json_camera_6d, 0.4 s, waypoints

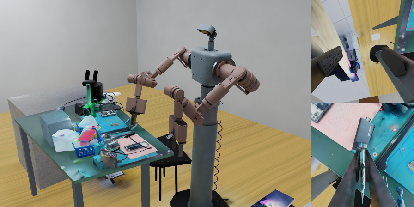R -159 147 1939, -16 99 -5, -92 -13 38, 8. L 119 256 1497, 0 94 35, -34 -33 88, 82. Camera 873, 0 -94 -34
{"right": {"position": [-0.159, 0.147, 1.939], "rotation": [-0.366, -0.109, -0.924, -0.917, -0.125, 0.378], "gripper": 0.008}, "left": {"position": [0.119, 0.256, 1.497], "rotation": [-0.939, 0.117, -0.324, -0.344, -0.332, 0.878], "gripper": 0.082}}

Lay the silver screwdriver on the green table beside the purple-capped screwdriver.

{"right": {"position": [-0.140, 0.185, 1.972], "rotation": [-0.280, -0.084, -0.956, -0.952, -0.105, 0.288], "gripper": 0.000}, "left": {"position": [0.119, 0.256, 1.496], "rotation": [-0.939, 0.117, -0.324, -0.345, -0.331, 0.878], "gripper": 0.082}}
